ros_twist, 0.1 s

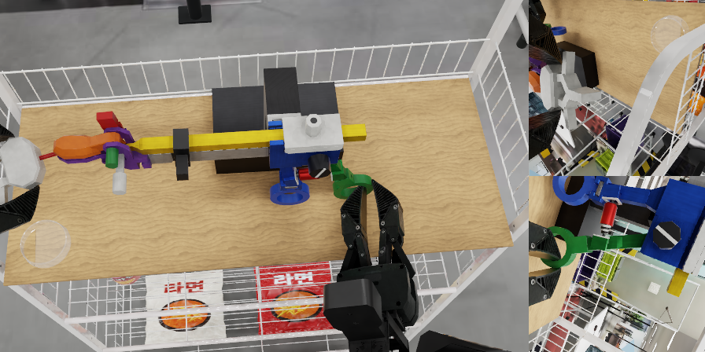R 537 -115 80, 98 -11 -15, -4 -92 40, 8. L 538 264 213, 57 -53 -62, 82 36 45, 53. Camera 239 38 774, 43 -3 -90, -8 -100 0

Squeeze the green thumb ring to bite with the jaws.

right_twist: {linear: {x: 0.004, y: 0.006, z: 0.000}, angular: {x: 0.05, y: 0.00, z: 0.01}}
right_gripper: {position: 0.000}
left_twist: {linear: {x: 0.000, y: 0.000, z: 0.000}, angular: {x: 0.00, y: 0.00, z: 0.00}}
left_gripper: {position: 0.013}
